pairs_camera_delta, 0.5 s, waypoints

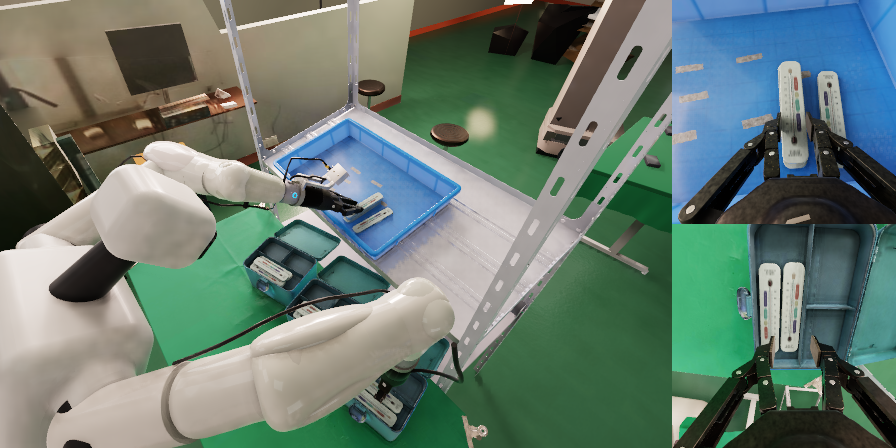R 122 398 809, 0 63 78, 58 -63 51, 43. L 67 -55 1061, 69 9 72, 53 61 -58, 30. Camera 1047, 0 -69 -72

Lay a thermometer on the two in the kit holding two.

R: position x=-29 y=-51 z=-28 rotation rx=+0.4 ry=+1.9 rz=+5.4 grip=+1 | L: position x=-28 y=-1 z=-91 rotation rx=-1.2 ry=+8.3 rz=+14.6 grip=-11
